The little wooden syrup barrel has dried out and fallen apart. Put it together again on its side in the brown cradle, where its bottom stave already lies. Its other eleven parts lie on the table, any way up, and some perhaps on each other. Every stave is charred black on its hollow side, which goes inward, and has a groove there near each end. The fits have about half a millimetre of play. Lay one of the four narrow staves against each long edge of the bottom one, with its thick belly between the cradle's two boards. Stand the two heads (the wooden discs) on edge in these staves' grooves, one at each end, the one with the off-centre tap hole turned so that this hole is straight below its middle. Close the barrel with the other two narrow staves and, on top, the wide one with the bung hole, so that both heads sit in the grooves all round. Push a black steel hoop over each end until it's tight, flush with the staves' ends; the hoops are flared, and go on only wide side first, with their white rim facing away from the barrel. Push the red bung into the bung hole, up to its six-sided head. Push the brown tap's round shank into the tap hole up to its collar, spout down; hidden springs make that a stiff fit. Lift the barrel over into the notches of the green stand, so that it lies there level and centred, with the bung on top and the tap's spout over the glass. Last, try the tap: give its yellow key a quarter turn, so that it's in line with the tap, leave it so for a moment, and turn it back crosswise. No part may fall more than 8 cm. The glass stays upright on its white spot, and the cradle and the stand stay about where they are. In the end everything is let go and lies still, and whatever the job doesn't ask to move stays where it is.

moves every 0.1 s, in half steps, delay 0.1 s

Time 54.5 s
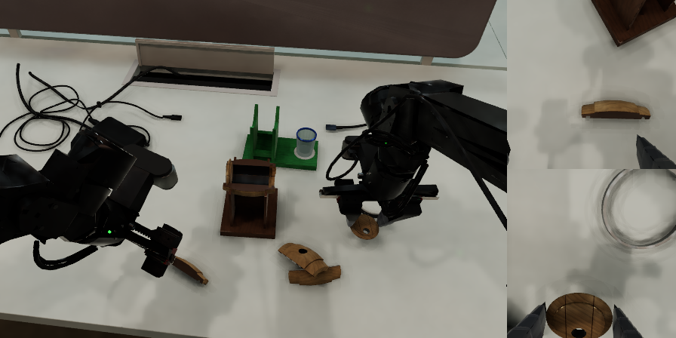C546 R542643355490599510599510503046 L465637338525586545587501450087

R479470510520496522500 L532542477502506498500
R475468512524494524500 L527532482504504498500
R471466512526492528500 L527532484504504498500
R467462515531490532490 L519526486
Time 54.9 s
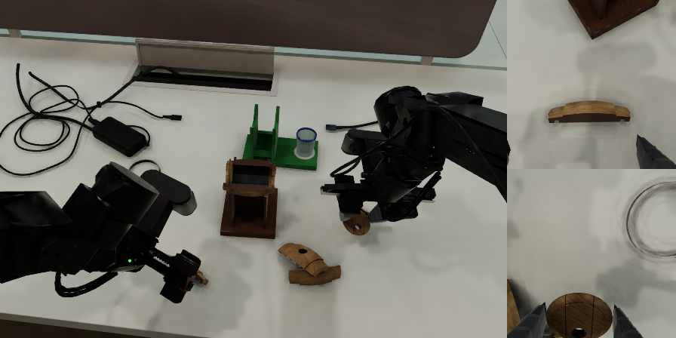C546 R539640356475595521597524507046 L472644334528584546585500447087

R465460517533488533504 L506510496
R463458517533486533500
R463456517535484531500 L498504498
R465456517537484529490 L498504498
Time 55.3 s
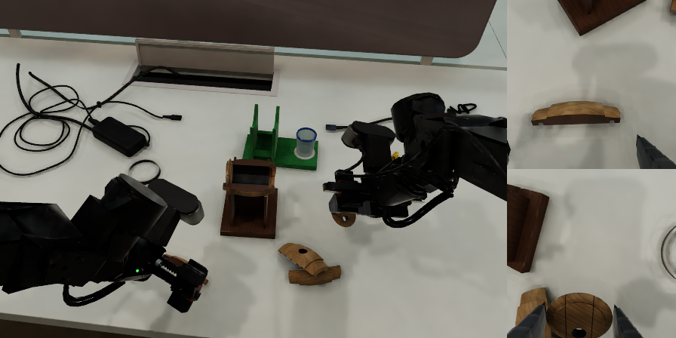C546 R533636357456583534590540519046 L473646333529584546584500446087

R465456517537482529490 L498506498
R465454517537482529504 L500504498
R465452515537480529500
R467450513538478527500
